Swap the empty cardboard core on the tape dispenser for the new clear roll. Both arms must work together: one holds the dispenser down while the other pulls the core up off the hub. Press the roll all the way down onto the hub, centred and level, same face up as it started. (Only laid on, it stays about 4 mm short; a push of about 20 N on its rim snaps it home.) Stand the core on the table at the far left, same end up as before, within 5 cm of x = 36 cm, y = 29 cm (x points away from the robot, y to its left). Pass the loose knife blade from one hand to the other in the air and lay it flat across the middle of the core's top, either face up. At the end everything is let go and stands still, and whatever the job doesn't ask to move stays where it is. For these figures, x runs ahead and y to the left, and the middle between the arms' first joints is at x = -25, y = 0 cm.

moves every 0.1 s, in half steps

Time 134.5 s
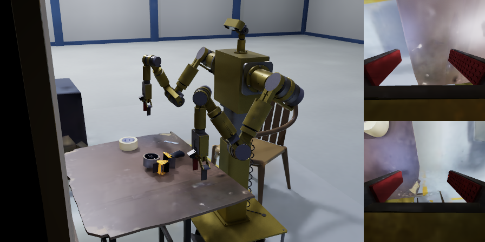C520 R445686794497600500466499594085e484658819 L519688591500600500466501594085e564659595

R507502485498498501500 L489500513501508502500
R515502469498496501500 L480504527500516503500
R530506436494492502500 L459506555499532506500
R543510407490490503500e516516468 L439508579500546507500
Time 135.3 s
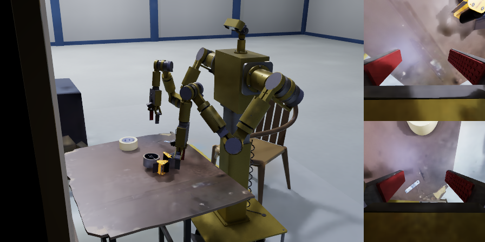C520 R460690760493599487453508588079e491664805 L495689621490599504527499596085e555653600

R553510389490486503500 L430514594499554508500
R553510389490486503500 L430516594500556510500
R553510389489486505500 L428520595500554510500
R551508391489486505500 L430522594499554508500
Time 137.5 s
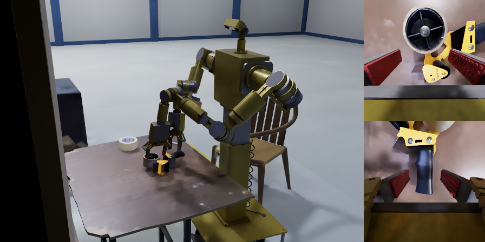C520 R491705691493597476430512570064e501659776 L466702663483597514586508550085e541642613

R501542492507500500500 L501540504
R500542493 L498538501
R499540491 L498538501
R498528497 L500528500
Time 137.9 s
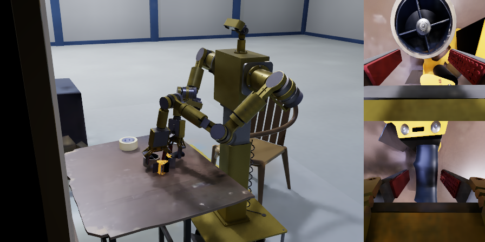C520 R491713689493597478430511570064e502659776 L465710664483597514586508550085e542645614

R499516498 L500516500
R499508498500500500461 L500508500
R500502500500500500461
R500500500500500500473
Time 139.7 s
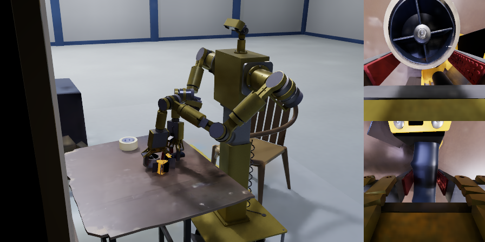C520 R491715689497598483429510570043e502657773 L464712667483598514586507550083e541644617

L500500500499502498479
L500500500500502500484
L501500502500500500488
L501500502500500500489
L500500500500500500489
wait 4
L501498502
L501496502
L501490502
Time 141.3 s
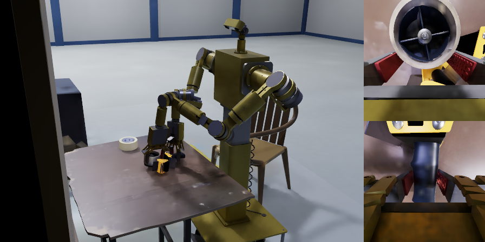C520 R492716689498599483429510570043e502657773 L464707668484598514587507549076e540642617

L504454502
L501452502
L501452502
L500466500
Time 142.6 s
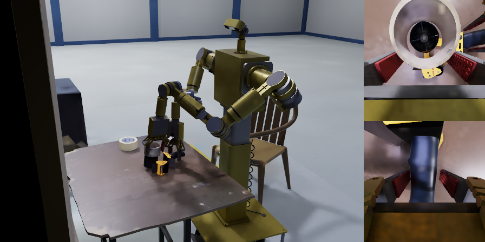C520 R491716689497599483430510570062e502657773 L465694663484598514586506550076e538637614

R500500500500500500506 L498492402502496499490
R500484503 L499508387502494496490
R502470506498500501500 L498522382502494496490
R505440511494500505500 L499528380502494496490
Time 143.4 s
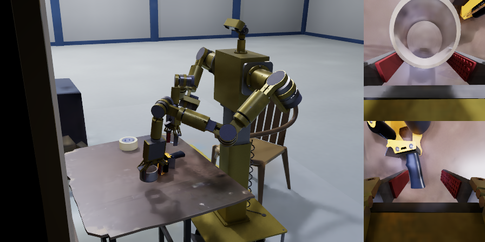C520 R485696699491598484452510587065e497653774 L465704613487598517583501556075e548637590

R411484558505592486500 L501546413500496497490
R406488561507594485495e463472510 L501556440
R406488561508594484495e451460514 L501562457
R400490566508594487493 L502544479
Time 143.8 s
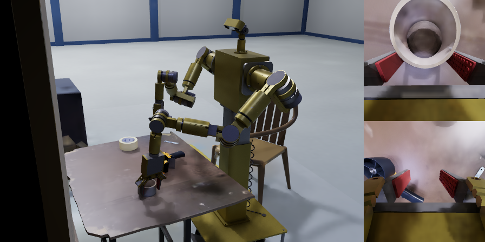C520 R464694712495600495525506597059e492648775 L464715601488598517582500557075e550637588

R403494564508596487500 L504524495
R406500561495594486495 L500514500
R404502562486592491500e458500561 L500508500
R500500500500500500500 L500500500
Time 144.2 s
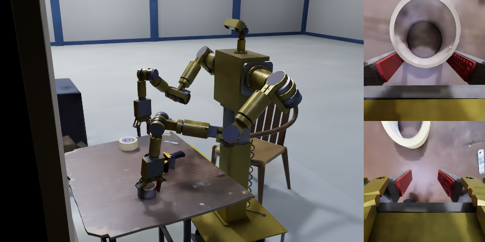C520 R447694724500600494575504566054e486645780 L464716601487598518582500557075e550637588

R500500500500500500500 L500500500
R475502513495532496500 L499496498
R491502509499508498500 L502492499
L500496500
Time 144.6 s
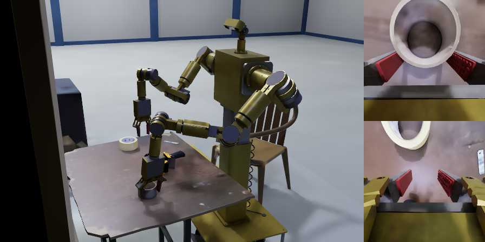C520 R446694725501600493580504561054e485645781 L464716601488598517582500557075e550637588

hold
hold
hold
R484502509497514500490 L500502500502500503514
R470504517493528498490 L500504500505500504509
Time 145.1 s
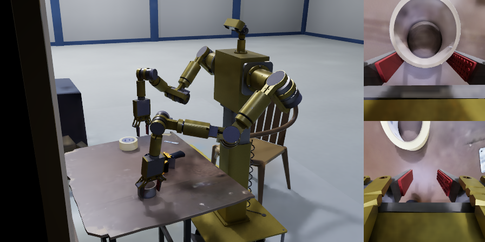C520 R445694725501600492582504557050e485645781 L464715601487597518582501557076e551637587

R442508535486554498494 L502506499505500504507
R416510551480576497500e482520563 L500504500504500505500
R406514558479586495500e481520569
R397514566479590495500
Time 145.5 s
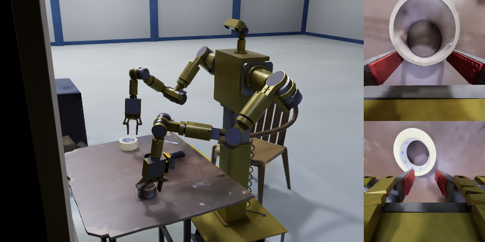C520 R425696736494597478600506497042e483650792 L464716601485597520582501557081e552639586

R414524555480580497500
R431534545482572496500
R458530528488548497500 L500498497
R477522517494526499500e503514525 L504494495
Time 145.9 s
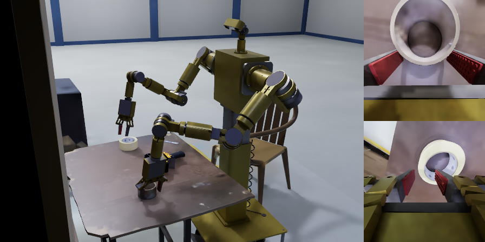C520 R412701744484595472589501455042e486655796 L464716601485597520582501557081e553639586

R490512507497512500500e494506526 L508482487
R499504506 L513474481
L517454475
L520438470
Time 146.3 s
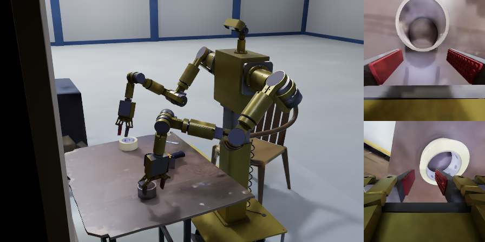C520 R411703745483594472587500450042e485656799 L468709597485597521582500557081e555638582

L512452476
Re492496516 L507472485
Re492496516 L502488493
L500496497
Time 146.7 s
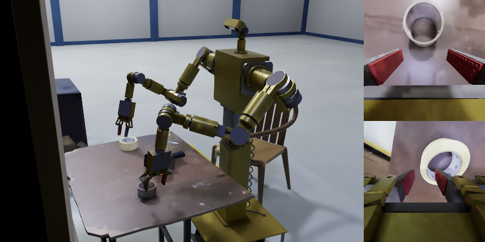C520 R411703745483594472586501449042e485656801 L469703594485597521582501557081e556636579

hold
hold
hold
hold
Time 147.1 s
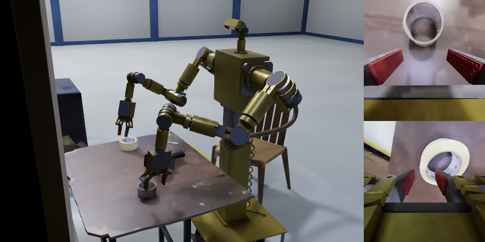C520 R411703745483594472587500450042e485656801 L469703594485597521582501557081e556636579

hold
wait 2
R497506500
R494512499
R496522501
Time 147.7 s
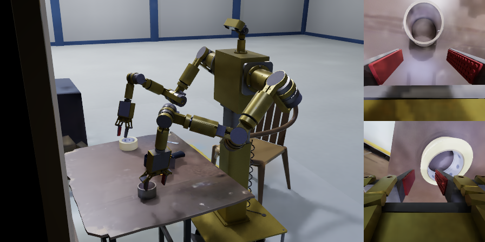C520 R411704744483594471586500449042e485656802 L469703594485597521582501557081e556636579

R498530501
R501524502
R500514500e495500511
R500506500e493496510
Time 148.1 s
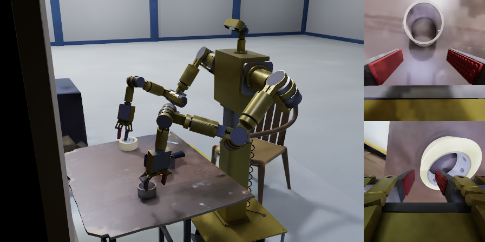C520 R410709744483594471587500450042e485657803 L469703594485597521582501557081e556636579

hold
hold
hold
hold
R500500500502500499460
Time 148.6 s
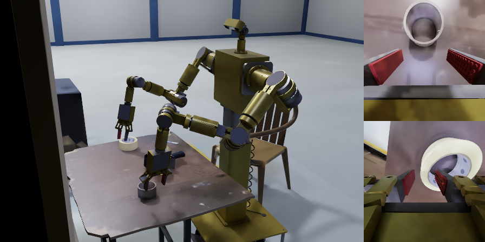C520 R410709745483594472587500450036e485657804 L469703594485597521582501557081e556636579

R500502500502500499460
R499500498500498500470
R500500500500500500483
R500500500500500500483
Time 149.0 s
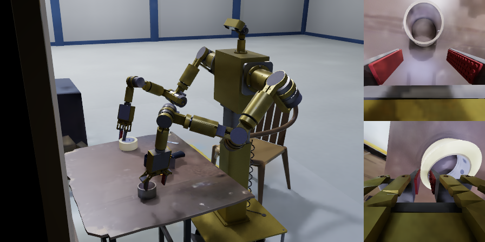C520 R410709744483594472587500450018e485656803 L469703594485597521582501557081e556636579

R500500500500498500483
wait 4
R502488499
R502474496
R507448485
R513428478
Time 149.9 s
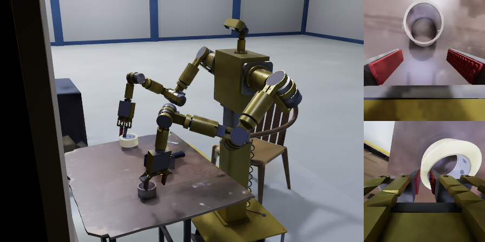C520 R412701743484595473587500450017e484654801 L469703594485597521582501557081e556636579

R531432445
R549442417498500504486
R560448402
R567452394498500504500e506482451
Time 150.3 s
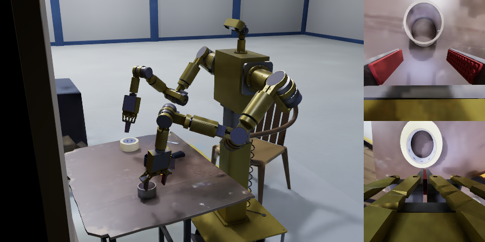C520 R423689725482594472586501449000e485651791 L469703594485597521582501557081e556636579

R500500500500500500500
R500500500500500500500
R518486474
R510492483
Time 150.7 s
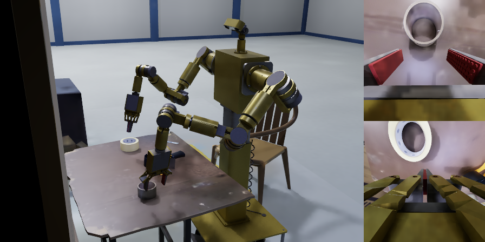C520 R425687722481594471586501449000e484650789 L469703594485597521582501557081e556636579

hold
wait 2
R496502505500500500521
R492502513500500500521
R481518531500500500527
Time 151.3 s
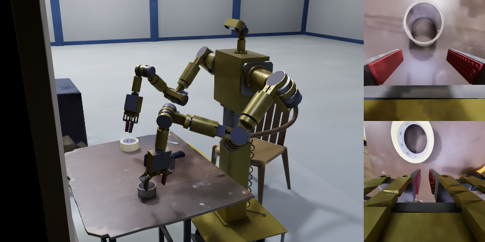C520 R423688724481594471586501449020e484650792 L469703594485597521582501557081e556636579

R473532544502500499513e482506553
R469542552500500497513e482506560
R464548559502498499508
R467548556502500499510
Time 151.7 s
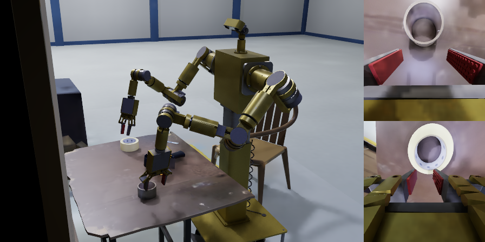C520 R416697735482594471587501450035e481653802 L469703594485597521582501557081e556636579

R469544552502500499507
R480530537502500499507
R488518524
R493508510
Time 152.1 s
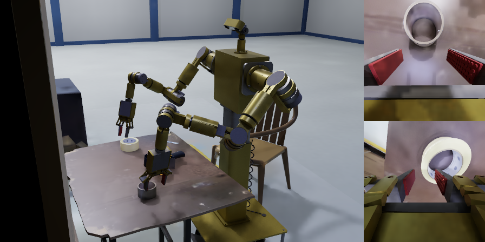C520 R412702742483594472587501450041e481654807 L469703594485597521582501557081e556636579

R500502503
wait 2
R500504500
R500510500
R502518499
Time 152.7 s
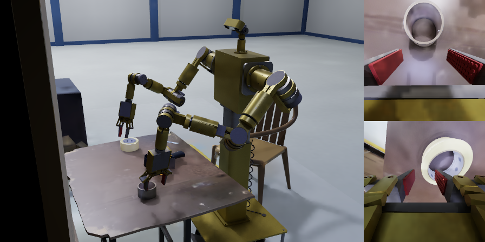C520 R413704742483594471587500450042e482655807 L469703594485597521582501557081e556636579

R503526500500500497500
R503528500
R500526500
R500518500
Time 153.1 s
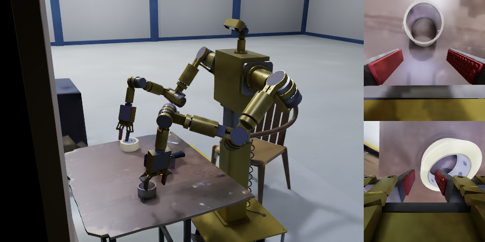C520 R413709742484595472586500450042e483656807 L469703594485597521582501557081e556636579

R501510502
R500504500
hold
hold
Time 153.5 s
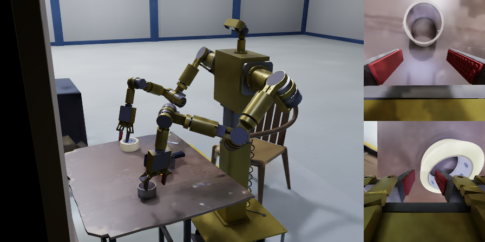C520 R413710742484595472586499450042e483656808 L469703594485597521582501557081e556636579

hold
R501500502500500500460
R501500502500500500460
R500502500500500500471
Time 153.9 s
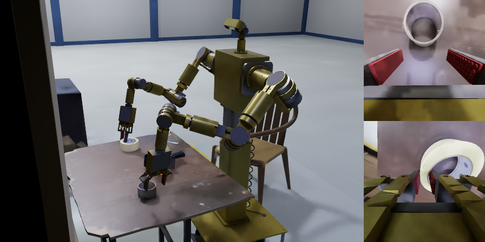C520 R413711742484595472586499450018e483656808 L469703594485597521582501557081e556636579

R500500500500500500483
R500500500500500500483
R500500500500500500483
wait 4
R500488497
R502476496
R506452488
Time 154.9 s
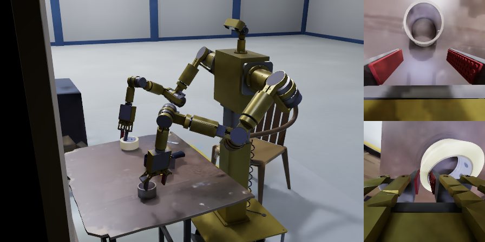C520 R413707742484595472587500450018e482655806 L469703594485597521582501557081e556636579

R510430480
R529430452498500504490
R546440427
R557446409498498504490
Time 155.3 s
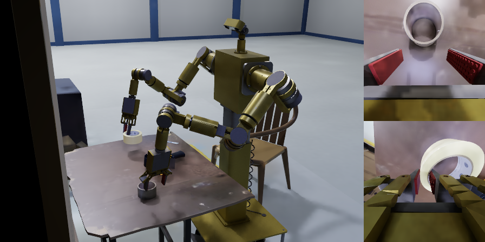C520 R421693730483594472586501450018e482651798 L469703594485597521582501557081e556636579

R560448402
R564450398498498504490
R564450398499498506490
R567464394499498506490e502468449
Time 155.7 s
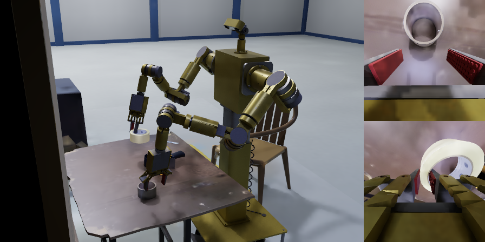C520 R435683708480593471586503450018e485647783 L469703594485597521582501557081e556636579

R567478394e503468456
R564500404501498504490
R564512401499500506490
R550526426
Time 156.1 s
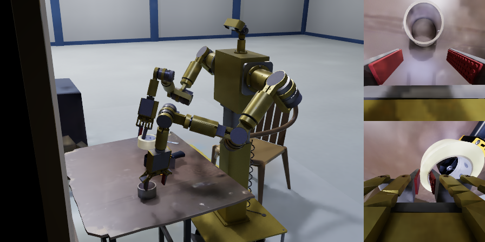C520 R448684687477593470586506450018e489643773 L469703594485597521582501557081e556636579

R533532454e493490498
R518524474e475484513
R506516491
R502506496
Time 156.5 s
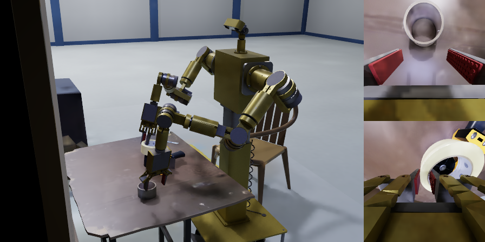C520 R452688682477593471586506450018e487641773 L469703594485597521582501557081e556636579

hold
hold
hold
R500502497
R499504496
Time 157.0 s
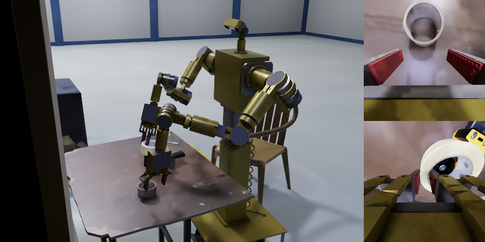C520 R452689681477593471586506450018e487641773 L469703594485597521582501557081e556636579

R500504493e483486507
R502506489e480480507
R496508491
R498508487
